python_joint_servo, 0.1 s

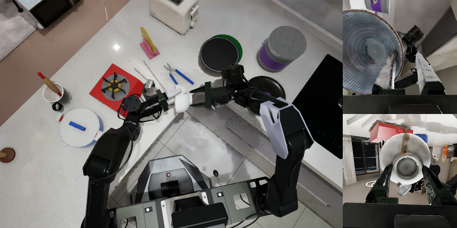R joints 12 124 -80 3 55 131, 433 -102 157, 16 88 -44, -98 19 2, 50. L joints -28 138 -77 -67 -47 -97, 447 -50 205, 24 -97 5, 17 9 98, 34. Camera 206 25 933, 23 -4 -97, -17 -98 0
right.servo_j([0.207, 2.161, -1.399, 0.048, 0.951, 2.290])
right.gripper.move(0.050)
left.servo_j([-0.495, 2.402, -1.347, -1.161, -0.829, -1.694])
left.gripper.move(0.034)

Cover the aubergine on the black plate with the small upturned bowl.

right.servo_j([0.203, 2.158, -1.396, 0.044, 0.958, 2.288])
right.gripper.move(0.025)
left.servo_j([-0.486, 2.400, -1.335, -1.158, -0.818, -1.693])
